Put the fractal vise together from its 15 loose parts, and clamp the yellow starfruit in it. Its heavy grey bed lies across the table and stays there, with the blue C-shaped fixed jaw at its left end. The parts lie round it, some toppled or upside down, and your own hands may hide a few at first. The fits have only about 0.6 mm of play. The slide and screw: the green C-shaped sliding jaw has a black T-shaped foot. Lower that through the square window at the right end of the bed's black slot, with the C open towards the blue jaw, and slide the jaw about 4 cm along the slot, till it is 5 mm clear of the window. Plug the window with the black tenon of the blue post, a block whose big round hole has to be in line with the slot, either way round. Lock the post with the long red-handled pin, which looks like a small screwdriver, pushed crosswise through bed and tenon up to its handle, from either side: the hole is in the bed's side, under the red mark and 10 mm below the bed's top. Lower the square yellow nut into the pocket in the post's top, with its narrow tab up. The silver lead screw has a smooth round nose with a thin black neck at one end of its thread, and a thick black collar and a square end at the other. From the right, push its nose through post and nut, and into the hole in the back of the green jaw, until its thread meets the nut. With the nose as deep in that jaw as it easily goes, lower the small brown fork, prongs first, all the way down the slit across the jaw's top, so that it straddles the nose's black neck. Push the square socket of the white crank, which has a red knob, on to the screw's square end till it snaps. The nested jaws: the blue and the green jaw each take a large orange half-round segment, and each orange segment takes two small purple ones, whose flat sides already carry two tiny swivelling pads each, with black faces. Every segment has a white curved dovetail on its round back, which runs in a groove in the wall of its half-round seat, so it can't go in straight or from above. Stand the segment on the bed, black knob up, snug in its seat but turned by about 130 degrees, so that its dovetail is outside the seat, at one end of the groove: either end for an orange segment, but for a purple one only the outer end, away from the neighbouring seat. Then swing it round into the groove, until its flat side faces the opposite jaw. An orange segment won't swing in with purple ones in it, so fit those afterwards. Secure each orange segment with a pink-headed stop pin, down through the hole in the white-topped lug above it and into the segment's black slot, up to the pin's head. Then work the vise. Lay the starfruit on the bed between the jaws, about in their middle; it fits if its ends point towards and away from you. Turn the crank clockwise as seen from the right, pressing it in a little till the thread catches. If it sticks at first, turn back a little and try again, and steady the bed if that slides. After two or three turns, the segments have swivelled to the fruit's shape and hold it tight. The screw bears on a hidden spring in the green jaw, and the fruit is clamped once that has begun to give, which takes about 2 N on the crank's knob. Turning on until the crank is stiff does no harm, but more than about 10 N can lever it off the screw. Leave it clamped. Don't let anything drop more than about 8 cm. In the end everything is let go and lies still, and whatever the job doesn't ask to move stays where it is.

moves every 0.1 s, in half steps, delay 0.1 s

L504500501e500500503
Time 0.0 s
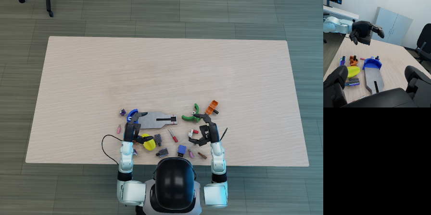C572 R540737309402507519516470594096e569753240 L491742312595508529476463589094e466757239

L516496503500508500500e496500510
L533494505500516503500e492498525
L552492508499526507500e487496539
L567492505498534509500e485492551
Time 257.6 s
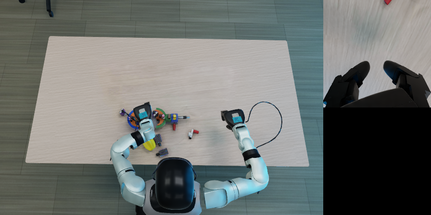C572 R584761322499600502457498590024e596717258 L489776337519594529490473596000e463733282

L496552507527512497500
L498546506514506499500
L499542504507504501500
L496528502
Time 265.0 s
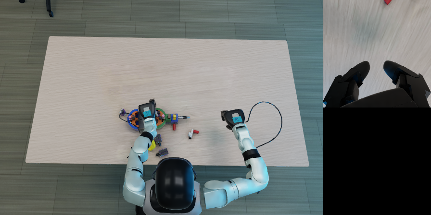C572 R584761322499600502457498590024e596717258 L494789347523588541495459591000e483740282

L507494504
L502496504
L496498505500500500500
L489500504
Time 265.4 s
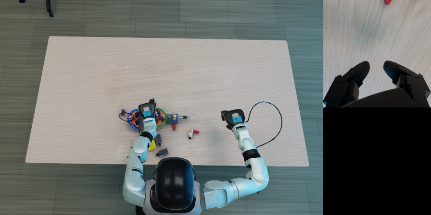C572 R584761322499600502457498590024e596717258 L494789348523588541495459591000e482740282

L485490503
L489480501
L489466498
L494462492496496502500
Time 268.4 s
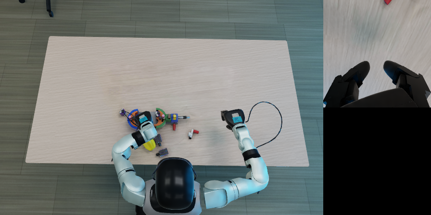C572 R584761322499600502457498590024e596717258 L491782320529595487475521595000e464733283

L500534494
L500524497
L496510502e499494504
L497506500e499492504
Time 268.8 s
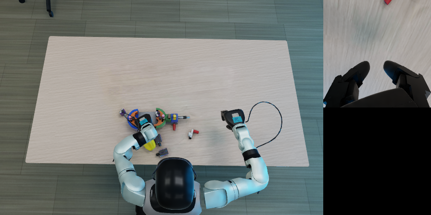C572 R584761322499600502457498590024e596717258 L492787319530594484473525593000e466735282

L500504497
hold
hold
hold
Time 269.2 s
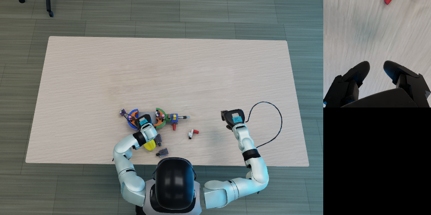C572 R584761322499600502457498590024e596717258 L492788318530594483473525593000e466734283

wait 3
L502500501
L503500503
L506500502
L507500504
L507500504
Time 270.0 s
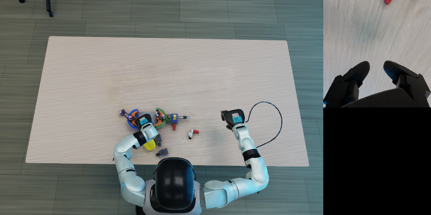C572 R584761322499600502457498590024e596717258 L492788319530594484473524593000e466734283

L507500504
L507500504
L509500505
L509502505
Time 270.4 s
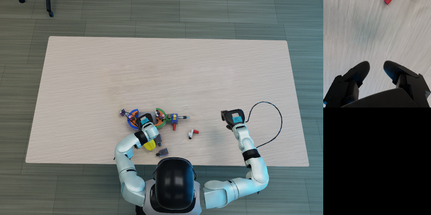C572 R584761322499600502457498590024e596717258 L493787320530594483473525593000e467734284

L509502505500502500500
L505500504e502490507
Le500490506
hold
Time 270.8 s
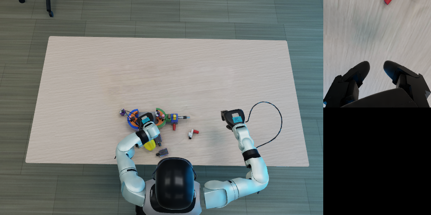C572 R584761322499600502457498590024e596717258 L494787320529594483474525593000e468733284

hold
hold
L504500501
L506502502
L509500502
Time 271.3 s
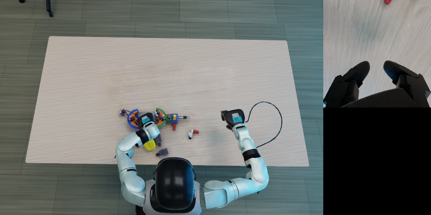C572 R584761322499600502457498590024e596717258 L494788320529594483473525593000e469733285

L511500502
L511500502
L511500502
L511500502
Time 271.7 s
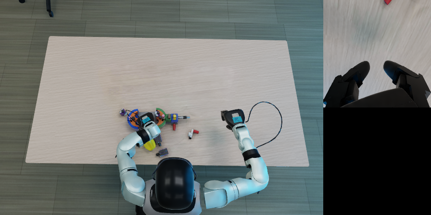C572 R584761322499600502457498590024e597717258 L494788320528594483472525593000e470733285

L500500500500500500500
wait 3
R484504494499500504528 L498494499
R471510488496500507528 L494490498
R431520470493502518523 L482470500503502503500
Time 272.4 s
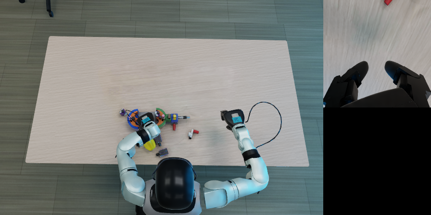C572 R583762321498600501457498590036e596718257 L494787320528594483473525593000e468731285

R402528458491504526516 L473454503505502504500
R375534445487504534512 L457428510508504509500
R368534444487506536509 L450412515508508512500
R365538442487506536507 L436392519510508516500e453408502
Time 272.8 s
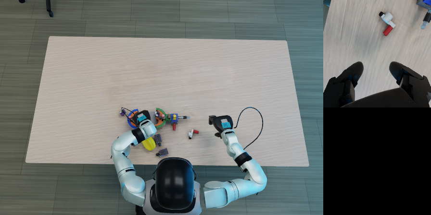C572 R567767314483598495460497592046e596722256 L487778322524596487473520594000e463726285

R366540437486504535506 L429386515510510519500
R368540436484504534506 L417384513509510521500
R369540434485504532506 L417388513506510521500
R372540434487504531505 L419390520509512523500
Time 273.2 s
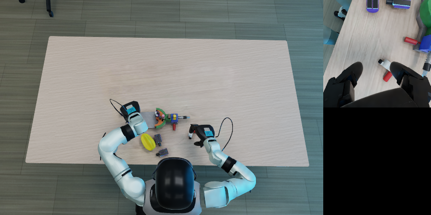C572 R540775302457589486465498594047e588736256 L472752328512599496476507597000e454706282

R372542434487504531505 L416396520509510523500
R382542441489500528505 L432424515506508521500
R400548448492502522505 L451452511503506515500
R435542462495500512505 L474480506501502508500
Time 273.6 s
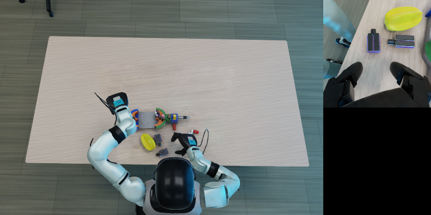C572 R519783293441579482470499595047e577747254 L461736331501600500482501598000e451694277

R454532471498496509505 L483488507
R479516482500494503505 L490496505
R482506484500494503505 L495494506
R485498487500494503505 L495494506
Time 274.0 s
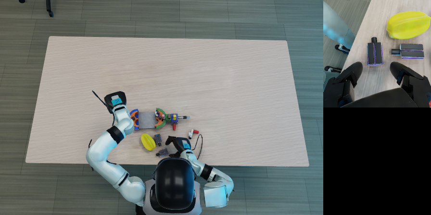C572 R515787291439577481470499595047e573750253 L460735331500600499482501598000e450693276

R486498488502496501505 L495494506
R485496487502494504505 L498494506
R485496487502494504505 L499496504
R488496490500496503505
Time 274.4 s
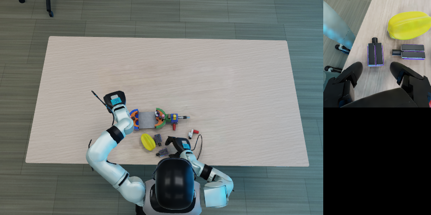C572 R514787290439577481469499595047e573750253 L459735331499600500481500598000e450693276

R492498493500498500505
R495498496500498500505
R498498499500498500505
R498498499502500501505
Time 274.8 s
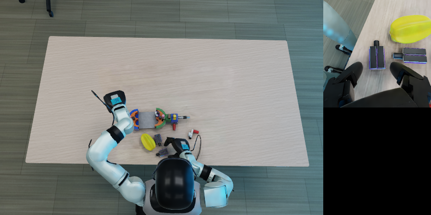C572 R514787290439577481468499595047e573750252 L459734331499600501481499598000e450693276

R498498499500500500505
R500500500500500500505
R502500501500500500505
R500500500500500500505
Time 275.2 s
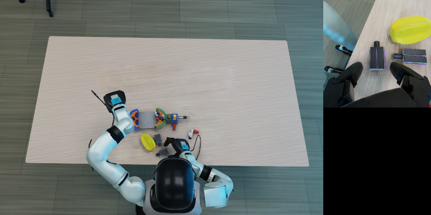C572 R514786290439577481468499595047e573750252 L459734331499600501481499598000e450693276

R500500500500500500505
R502502501500500500505
R500500500500500500505
R497506500500500500505
R497512500500500500505
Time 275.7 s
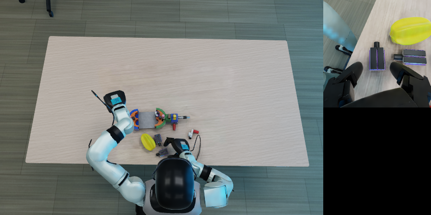C572 R514787290439577480468498595047e572750252 L459734331499600501481499598000e450693276

R494524498500500500505
R490530496500500500505
R491530495498500499505
R494526495498500499505
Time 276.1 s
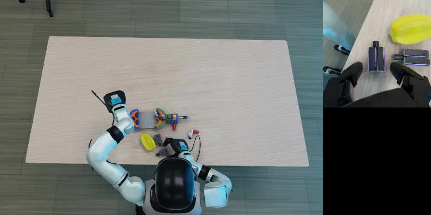C572 R512790290439577481468498595047e571751252 L459734331499600501481499598000e450693276

R497514497500500500505
R498508499500500500505
R500502497500500500460
R500502497500500500460
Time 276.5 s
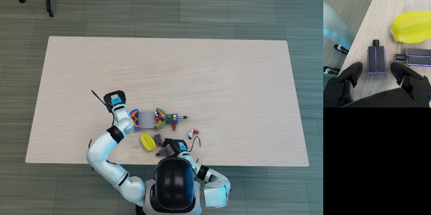C572 R512792289439577481468498595044e570752252 L459734331499600501482499598000e450693276

R500502497500500500462
R500502497500500500471
R500502497499500502471
R500500497499500502471
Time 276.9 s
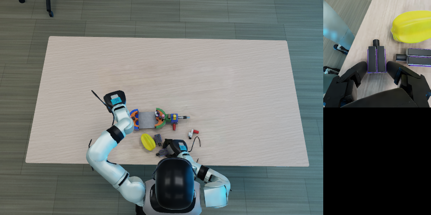C572 R512792289439577481468498595032e570752252 L459734331499600501482499598000e450693276

hold
hold
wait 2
R500496500
R500492500
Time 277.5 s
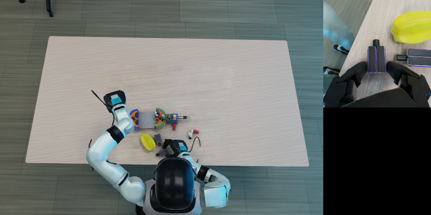C572 R512792289439577481468498595032e570752252 L459734331499600501482499598000e450693276

R503482503
R506472505
R522466511503504500490
R535464514503506503490
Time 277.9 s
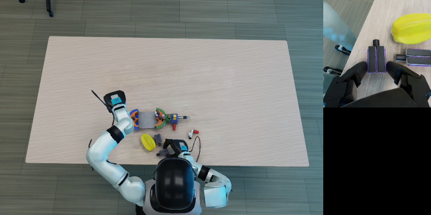C572 R513790289439577481468499595032e572751252 L459734331499600501482499598000e450693276

R563468525503510503490
R578472533503512503490
R598478542503516503490
R603482546503516505490
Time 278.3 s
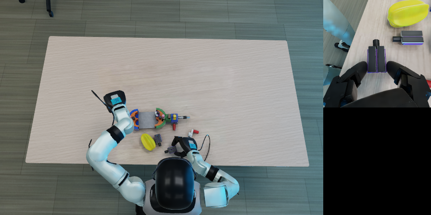C572 R525786293439578485474499597032e579747250 L459734331499600501482499598000e450693276

R611486549503516505490
R616488552505518504490
R617490551505520504490
R617490551505520504490
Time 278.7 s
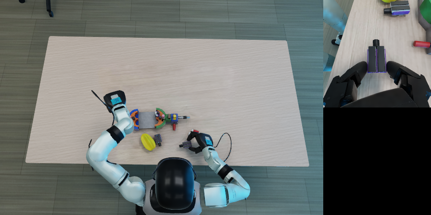C572 R547785300437577492485498599032e588740248 L459734331499600501482499598000e450693276

R618494549505520504490
R623496551506520502490
R615502547504520501490
R610506544506518500490
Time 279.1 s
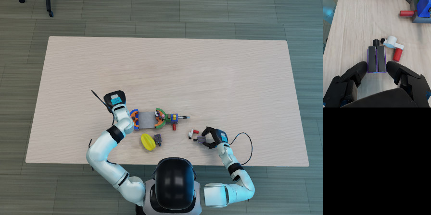C572 R564786306435576498494497600032e590737248 L459734331499600501482499598000e450693276

R585516534506514500490
R561522524503510500490
R539518513501506498490
R527514505
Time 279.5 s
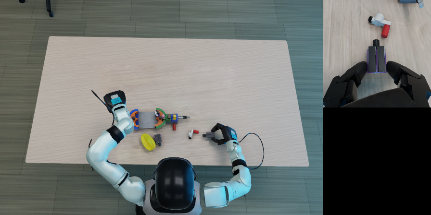C572 R576790312434575504501496600032e588739253 L459734331499600501482499598000e450693276

R517510502
R513506503
R513504506
R513502506
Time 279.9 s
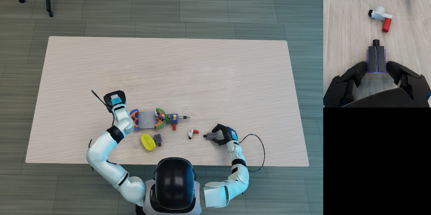C572 R576792311434575503501497600032e586740255 L459734331499600501482499598000e450693276

R512502508
R513502503
R513502503
R513502500
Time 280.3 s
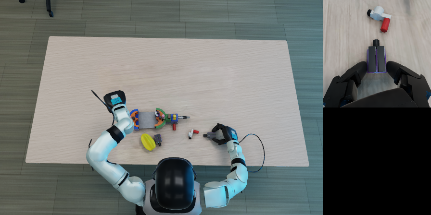C572 R576792312434575504500495600032e585740256 L459734331499600501482499598000e450693276

R513502500
R513502500
R513502500
R513502500
R510500501
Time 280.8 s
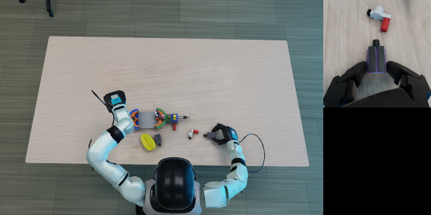C572 R577792312434575504501495600032e585740256 L459734331499600501482499598000e450693276

R507500501
R506500500
R506500500
hold
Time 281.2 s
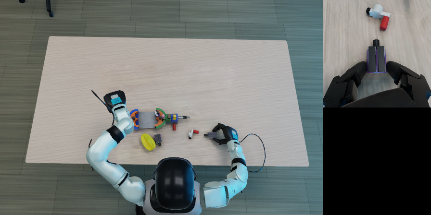C572 R577792312435576505501495600032e585740257 L459734331499600501482499598000e450693276

hold
R500500500500500500525
R500500500500500500525
R500500500500500500520
R493496502503498503514
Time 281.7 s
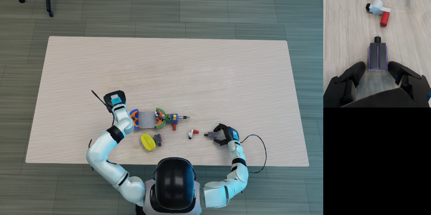C572 R579793312436577504503497600040e585740256 L459734331499600501482499598000e450693276

R493496502503498503510
R495496503503500503508
R496498502502500501507
R496498502502500501506
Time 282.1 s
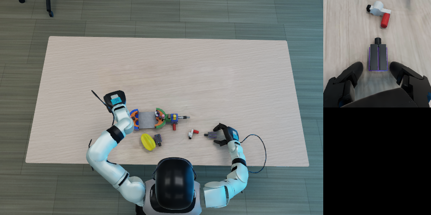C572 R578793312436576504502496600046e585740256 L459734331499600501482499598000e450693276

R499500502500500500506
R500500500500500500506
R502500501500500500505
R502494501500500500505
R504488501500500500505
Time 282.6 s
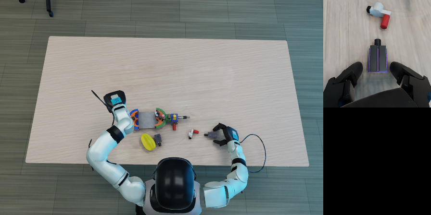C572 R578793312436576505502495600047e586740256 L459734331499600501482499598000e450693276

R506476500500500500505
R510466501502502501505
R507468501500500503505
R502472504500500503505
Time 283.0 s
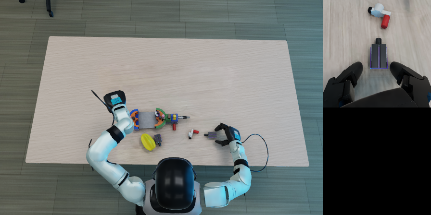C572 R580789311436577504501496600047e588738254 L459734331499600501482499598000e450693276

R500484503500500503505
R502490501502502501505
R502496501502502501505
R502496501502502501505
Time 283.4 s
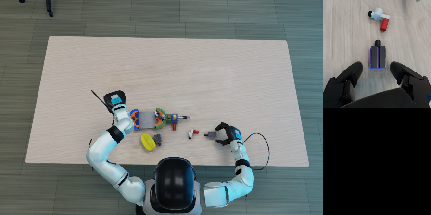C572 R579787311436577504501496600047e589737253 L459734331499600501482499598000e450693276

R503496503502502501505
R503496503502502501505
R503496503502500501505
R502498501500500500505
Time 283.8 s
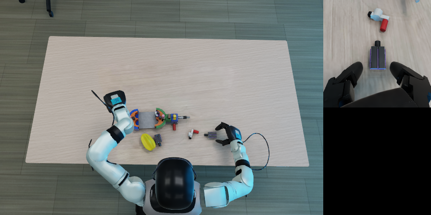C572 R580787311436576505502495600047e589737253 L459734331499600501482499598000e450693276

R502498501500500500505
R500498500500500500505
R499498502500500500505
R500500500500500500505
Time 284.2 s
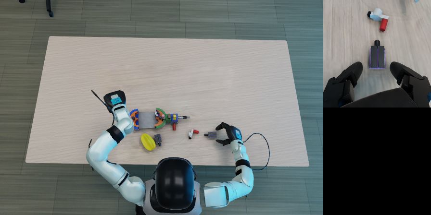C572 R580786312436576505502495600047e590737253 L459734331499600501482499598000e450693276

R500502500500500500505
R500500500500500500505
R500502500500500500505
R498500499500500500505
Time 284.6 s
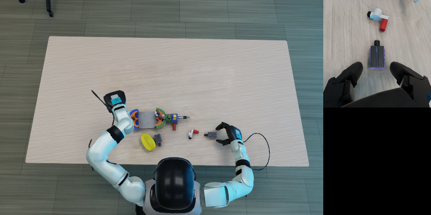C572 R580786312436576505502495600047e590736253 L459734331499600501482499598000e450693276

R498500499500500500505
R497494500499500492505
R497488500499500483505
R489484501500502455505
R476486500498502432505
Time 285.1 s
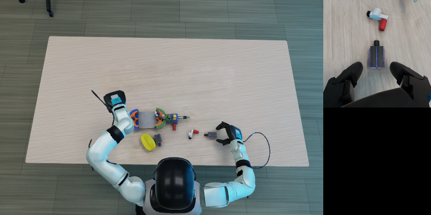C572 R580785312443582505503495600047e591735252 L459734331499600501482499598000e450693276

R469492499495500411505
R469496499496502401505
R476498500499502394505
R477500496499504391505
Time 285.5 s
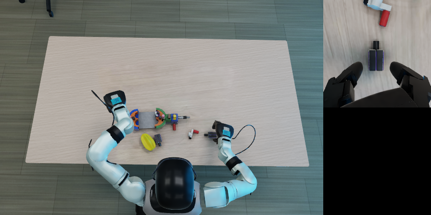C572 R573784313486599502500498600047e590733256 L459734331499600501482499598000e450693276

R491508492500506399505
R500512494502504409505
R511520491502504436505
R515516495504500459505
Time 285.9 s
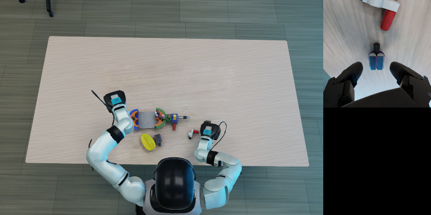C572 R568786312538593499501500600047e578738270 L459734331499600501482499598000e450693276

R517508499504500480505
R503500505505496491505
R498496506504496495505
R495496506504494498505
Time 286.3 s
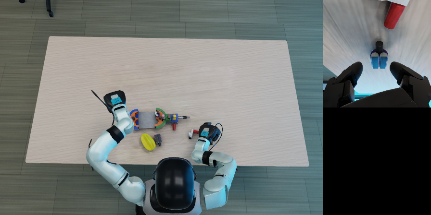C572 R571788311549587498503500600047e574740271 L459734331499600501482499598000e450693276

R495496506504494498505
R493494508504496498505
R495494506504496498505
R497496503503498497505
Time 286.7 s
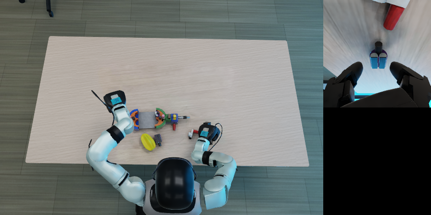C572 R570787312550587500501499600047e574740271 L459734331499600501482499598000e450693276

R499498502501500498505
R500500500500500500505
R500500500500500500505e504518477
R499500502500500500505e504534453
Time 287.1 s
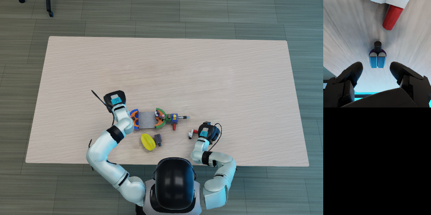C572 R570788311549587499501500600047e574741270 L459734331499600501482499598000e450693276

R500496506503498497505e500544436
R501488511504498498505
R509494502500502497505
R513508488491506498505
